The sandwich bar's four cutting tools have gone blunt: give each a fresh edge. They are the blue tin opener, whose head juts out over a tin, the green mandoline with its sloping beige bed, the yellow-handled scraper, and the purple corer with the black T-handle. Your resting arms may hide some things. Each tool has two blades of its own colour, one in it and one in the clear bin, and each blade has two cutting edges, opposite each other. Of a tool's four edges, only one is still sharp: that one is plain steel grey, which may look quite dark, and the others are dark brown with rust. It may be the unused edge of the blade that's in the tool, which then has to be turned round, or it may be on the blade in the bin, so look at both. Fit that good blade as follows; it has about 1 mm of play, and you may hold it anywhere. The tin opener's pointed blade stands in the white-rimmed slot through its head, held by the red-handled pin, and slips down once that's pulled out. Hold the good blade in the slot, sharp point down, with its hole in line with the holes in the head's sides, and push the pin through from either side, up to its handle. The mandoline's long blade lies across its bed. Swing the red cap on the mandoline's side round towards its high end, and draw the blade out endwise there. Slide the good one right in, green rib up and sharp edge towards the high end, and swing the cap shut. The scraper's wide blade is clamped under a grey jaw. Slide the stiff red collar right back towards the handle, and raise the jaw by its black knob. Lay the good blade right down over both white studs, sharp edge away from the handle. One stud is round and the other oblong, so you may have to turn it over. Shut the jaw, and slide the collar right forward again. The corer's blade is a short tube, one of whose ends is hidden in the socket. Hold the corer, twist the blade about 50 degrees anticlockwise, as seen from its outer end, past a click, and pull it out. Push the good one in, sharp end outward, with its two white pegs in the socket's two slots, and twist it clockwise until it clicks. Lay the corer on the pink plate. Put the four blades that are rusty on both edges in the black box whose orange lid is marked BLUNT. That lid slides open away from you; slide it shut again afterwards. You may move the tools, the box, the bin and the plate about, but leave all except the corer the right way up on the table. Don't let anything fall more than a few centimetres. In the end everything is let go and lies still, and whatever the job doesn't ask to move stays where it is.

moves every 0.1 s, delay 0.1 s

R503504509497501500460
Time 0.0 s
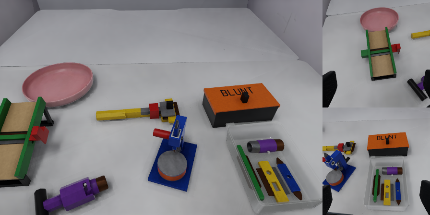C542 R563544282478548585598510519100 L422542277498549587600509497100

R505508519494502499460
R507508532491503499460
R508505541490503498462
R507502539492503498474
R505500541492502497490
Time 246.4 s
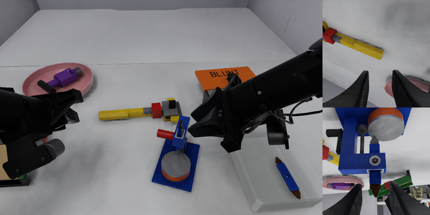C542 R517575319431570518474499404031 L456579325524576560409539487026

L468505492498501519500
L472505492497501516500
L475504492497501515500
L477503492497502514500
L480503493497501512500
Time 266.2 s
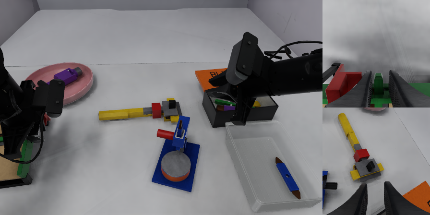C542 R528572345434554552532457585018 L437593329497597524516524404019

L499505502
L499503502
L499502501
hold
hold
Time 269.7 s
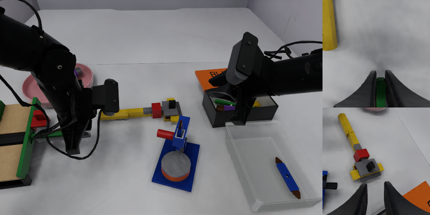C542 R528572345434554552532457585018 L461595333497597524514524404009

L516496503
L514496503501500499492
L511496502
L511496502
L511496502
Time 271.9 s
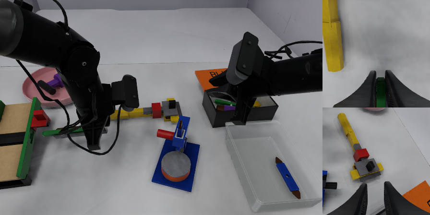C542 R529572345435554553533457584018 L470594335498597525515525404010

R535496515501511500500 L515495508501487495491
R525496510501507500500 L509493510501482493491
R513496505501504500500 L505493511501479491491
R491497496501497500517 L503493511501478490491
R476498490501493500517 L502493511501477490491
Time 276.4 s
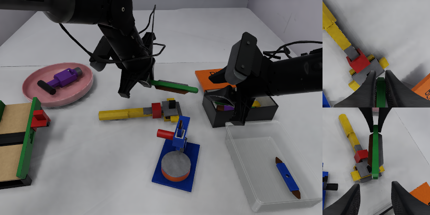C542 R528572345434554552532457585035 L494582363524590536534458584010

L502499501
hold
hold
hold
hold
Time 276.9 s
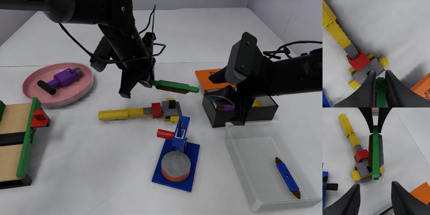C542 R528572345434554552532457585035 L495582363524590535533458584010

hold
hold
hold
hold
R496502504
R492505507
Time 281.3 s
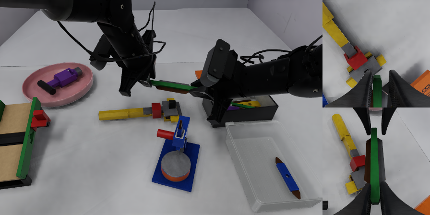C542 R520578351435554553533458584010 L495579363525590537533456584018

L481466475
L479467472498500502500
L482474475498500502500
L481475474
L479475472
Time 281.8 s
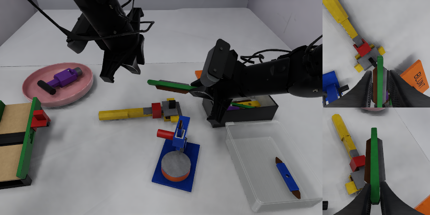C542 R520578351435554553533458584010 L489565355526589538532455584018

L479476472
R497493495502498501490 L478474471
R493486490503497501490 L477474471
R490482487504496502490 L478475472498500502500
R480473478505492504490 L477473469498501502500
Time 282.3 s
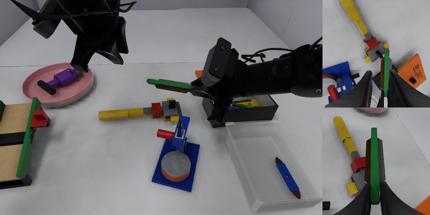C542 R519576349434553553532457584010 L482553345526589538532455584018

R472467469505489506490 L475470467497501502500
R465470467504486507490 L478476470497501502500
R461475469502484507490 L482482475498501502500
R462482473501484507490 L486488480498501502500
R459489479499484506490 L491495486498501502500
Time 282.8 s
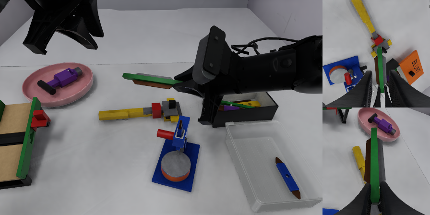C542 R508566339423546545523454586010 L474541336525589538531455584018

R456493485498484506490 L494499490498501502500
R455498489497485505490 L496502493
R457508493495486503490 L497503495
R458515496495486502490 L497503495
R458519498494487502490 L497503495
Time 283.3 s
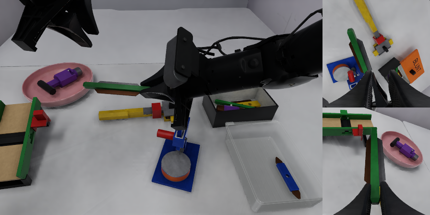C542 R492566333414543528509459591010 L473539335525589537532456584018

R461524499494488502490 L497502496
R463527499494489501490 L498501497
R465529500494490501490 L499501499
R476520500496492501490
R478521500496493500490
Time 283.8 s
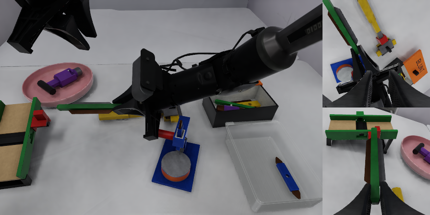C542 R478576333411544513497466594010 L473540333524590536533457584018

R478525500496493500490
R476528500495493500490
R481523498496494500490
R483518498497495500490
R484514498498496501490
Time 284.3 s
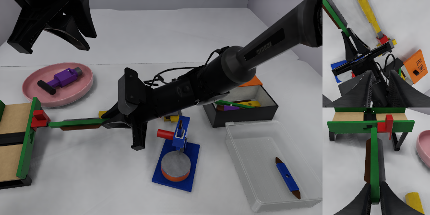C542 R470588334411546504490472596010 L473540333524590536533457584018

R484512498498497501490
R486510497498497501490
R488508498498497501490
R491505499
R491502499
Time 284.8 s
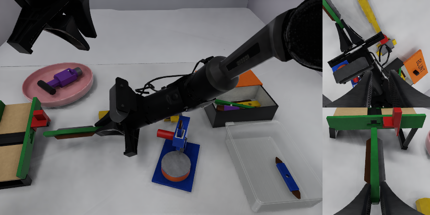C542 R466594333411547500487475596010 L473540333524590536533457584018

R490501498
R488501498
R488502498
R491501499
R494501500
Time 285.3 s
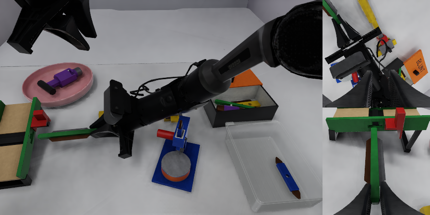C542 R463595332411546499486475596010 L473540333524590536533457584018

R497500501
R497500502
R498500502
R498500502
R498500501
hold
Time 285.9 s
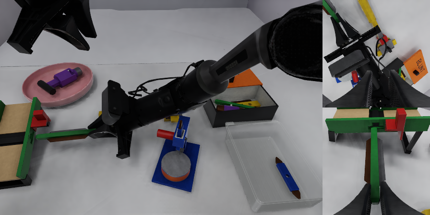C542 R462595333411546499486475596010 L473540333524590536533457584018

hold
hold
hold
R498499500499500500490
R495499500
R492498499499500499490
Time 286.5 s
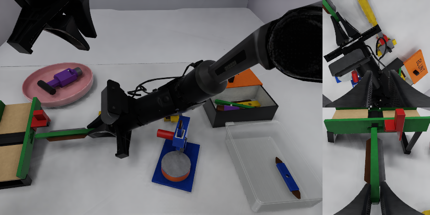C542 R461595333411545499486476596010 L473540333524590536533457584018

R490499498
R489500498
R488502499
R487502498
R488501498
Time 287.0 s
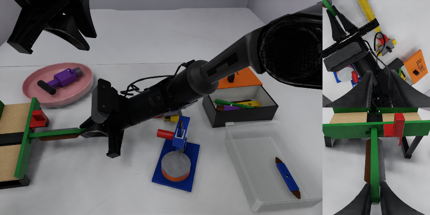C542 R457595332411546498486477596010 L473540333524590536533457584018

R491500499
R493500500
R493500500
R493500500
R493500499
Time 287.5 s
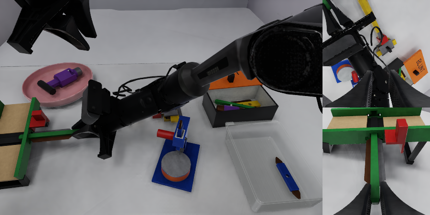C542 R453595332411546498486477596010 L473540333524590536533457584018

R493500499
R496500500
R498500500
hold
hold
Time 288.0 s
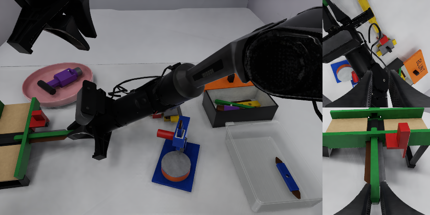C542 R451595331411546498486477596010 L473540333524590536533457584018

R496500500
R492499499501501499490
R486498497501501498490
R481497496501502498490
R478497496
R476498496500501498490
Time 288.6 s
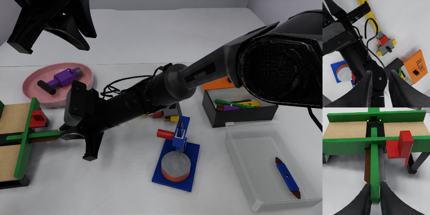C542 R446594330412547500487476596010 L473540333524590536533457584018

R476498496
R478498497
R484498498
R487498499
R488499499
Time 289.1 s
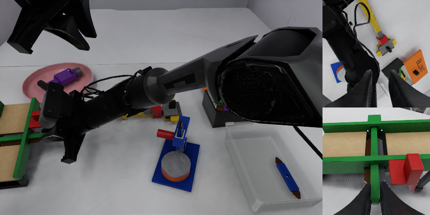C542 R437594329413549500487477596010 L473540333524590536533457584018

R489499499
R490499499
R493499500
R493499500
R493499500
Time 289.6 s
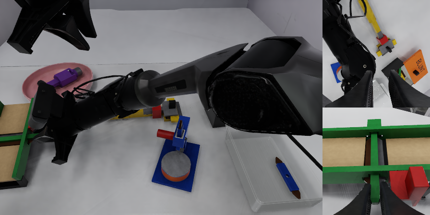C542 R433594328413549500487477596010 L473540333524590536533457584018

R492499500
R494498500
R497499501
hold
hold
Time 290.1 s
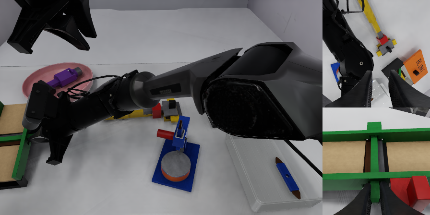C542 R431594328413549499487477596010 L473540333524590536533457584018

hold
hold
hold
R500499501501500501514
R500499501501500501506
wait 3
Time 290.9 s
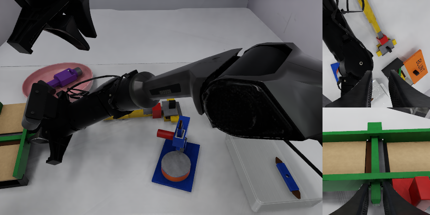C542 R431594328413548500486476596016 L473540333524590536533457584018

hold
hold
R509497502
R517494504499501500500
R527491509499503500500
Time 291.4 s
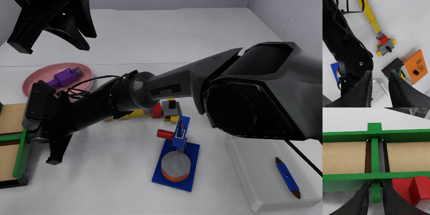C542 R431594328412548500487476596015 L473540333524590536533457584018

R535488518499504500500
R536490527500506500500
R534494531500506500500
R530496532500507501500
R528498532499507501500
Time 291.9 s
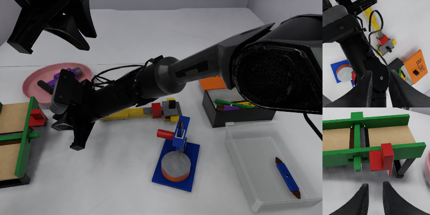C542 R443591337413549507494476597015 L473540333524590536533457584018

R527499532499507500500
R525499529499506500500
R524499528499505500500
R523498527499505500500
R515498517 L491508501498497499482
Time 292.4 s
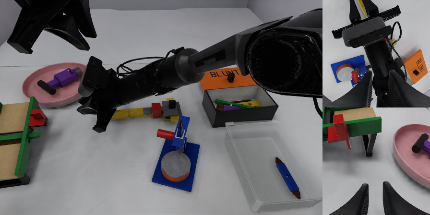C542 R454591350414549516505476597015 L473540333524590536533457584018

R507497508 L482516503497494498482
R502497501 L473523505496492498495
R500497499 L470525506496491497500
R499498498 L473522506497492496500
R499498498 L474523506497491496500
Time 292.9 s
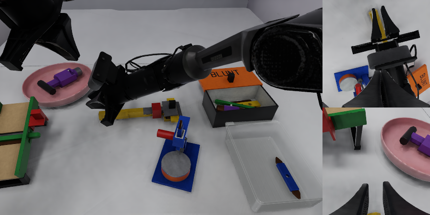C542 R457591354415549519508477597015 L463549335522592533524462589000

R499498498 L473523506497491496500
L471525506496490496500
L470526506496490496500
L470528506495490496500
L470530506495490497500
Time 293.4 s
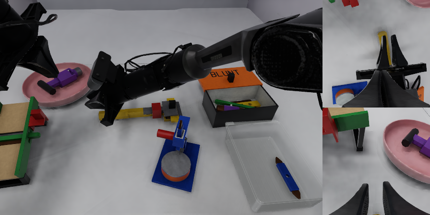C542 R456590354415549517507477597015 L452558336522592532511465593000

L472530506495491497500
L475526505495492497500
L479522505496493497500
L484518504497494497500
L489514503498496498500
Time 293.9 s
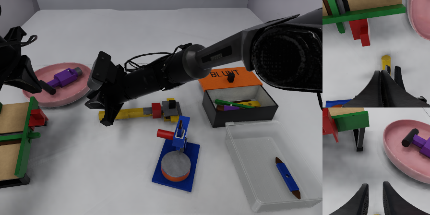C542 R456590354415549517507477597015 L439569339521593529496471596000

L492511502498497498500
L493510501498497499500
L494509501498497499500
L494509501498498499500
L494509501498498498500
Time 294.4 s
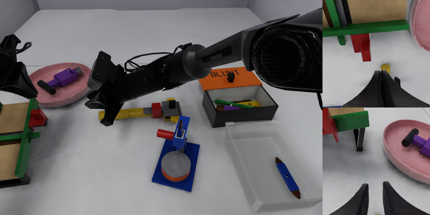C542 R456590354415549517506477597015 L435573339521594528492473596000

L495509501498498498500
L495509501498498498500
L497507500
L499505500
L501503500
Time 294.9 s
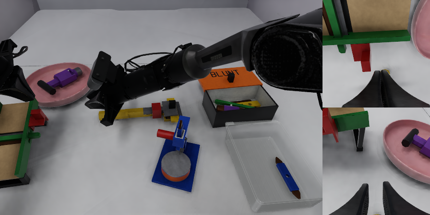C542 R456590354415549517506477597015 L432575340521594528489474596000

L501502499
L501502499
L502502499
L502502499
hold
hold
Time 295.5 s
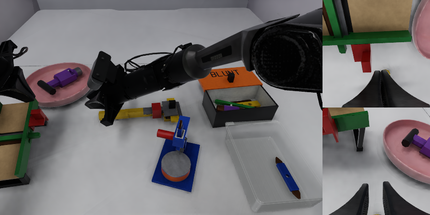C542 R456590354415549517506477597015 L432576340522594527488475596000

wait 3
L502507503500498500500
L504514506
L505520509501497500500
L506523510501496500500
L509519506501497500500
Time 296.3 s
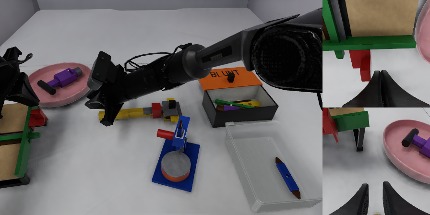C542 R456590354415549517506477597015 L433581341521594527487475596000

L511515503
L516510496
L519507491
L521507485
L521506479
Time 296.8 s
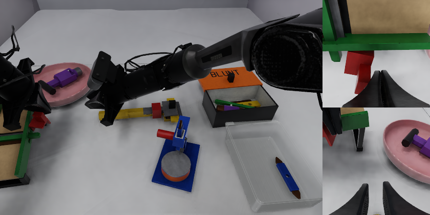C542 R456590354415549517506477597015 L438587341520594528485474595000

L515505476
L510503477
L505501483
L501500487
L499499489
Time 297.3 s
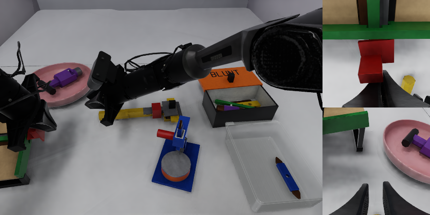C542 R456590354415549517506477597015 L442590331520594527485476596000

L498499490
L498499491
L498499494
L498499494
L497499493
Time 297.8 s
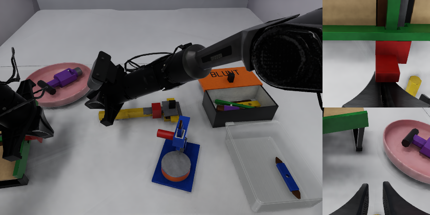C542 R456590354415549517506477597015 L442591328521594528484475596000

L496499492
L496499493
L497499496
L498499498
L498498500
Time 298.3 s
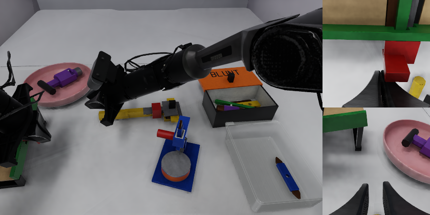C542 R456590354415549517506477597015 L441591325521594528485475596000

L498498500
L498498500
L498498501
L499498501
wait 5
R502488501502501501507 L501497501
R504476501503502503507 L501495502
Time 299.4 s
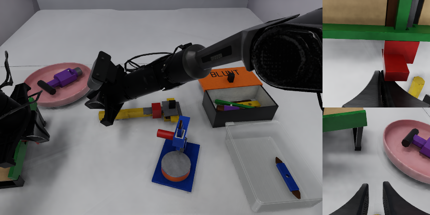C542 R456590354414549517507477597017 L441591325521594528484475595000

R509465502504504503500 L500490501
R513461503504506503500 L499487500
R514466504504507503500 L500486500
R519469507503509502500 L499486498
R524470509503511502500 L499487498
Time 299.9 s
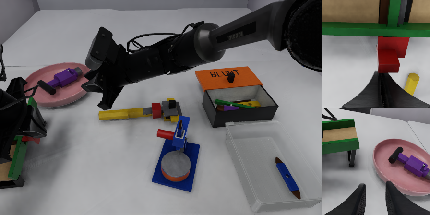C542 R458576354413543523511472595022 L440588325520593530485473595000

R527470510503512501500 L499487497
R531471511503514501500 L500490498
R535473511502515501500 L501494499
R537476511502515501500 L501497501
R539479510501515500500 L501497501
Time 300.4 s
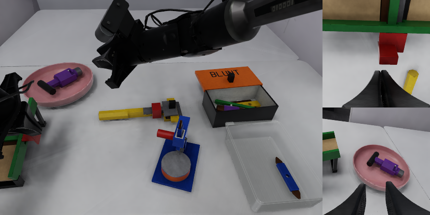C542 R468560357416538539527467590022 L439584324520594529485474595000

R542482509501516500500 L501497501
R542484508500516500500 L501498501
R545487506499517499500 L501498501
R547490505498517498500
R547493503498517498500
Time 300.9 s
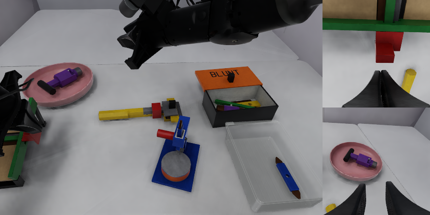C542 R482550360424536554543465583022 L440583325521593529485473595000

R548498501497517498500
R549502499496517497500
R550504498495517497500
R550508496494517497500
R549511494493516497500
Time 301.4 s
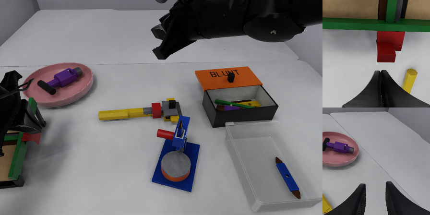C542 R502545360440538570561466571022 L440583324521594529485474595000

R548514493492516497500
R548516492492516496500
R548518491491516496500
R546520489491516496500
R546521488489515496500
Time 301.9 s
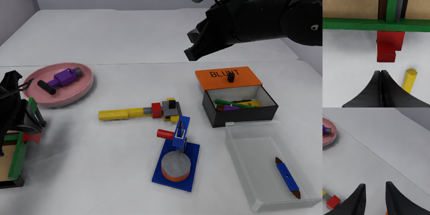C542 R521548358457547577574469560022 L440583324521594529485474595000

R531518491494512497500
R531518491494512497500
R532519490495513497500
R539522488493515496500
R543525487492516495500
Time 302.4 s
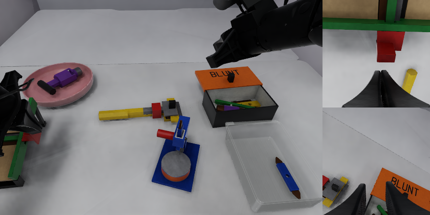C542 R534552354471554579583472549022 L440583324521594529485474595000

R541524487491515495500
R540526484489515496500
R540529481487515496500
R535528482488513496500
R534530479486513496500
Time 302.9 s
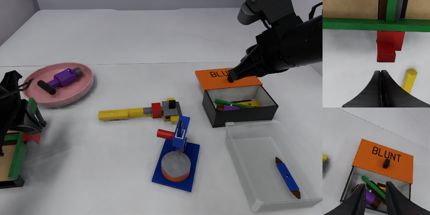C542 R549559349489563576590473535022 L440583324521594529485474595000

R533532477485513496500
R528529478486511497500
R527531475484511497500
R527532472482511497500
R522528475485509498500
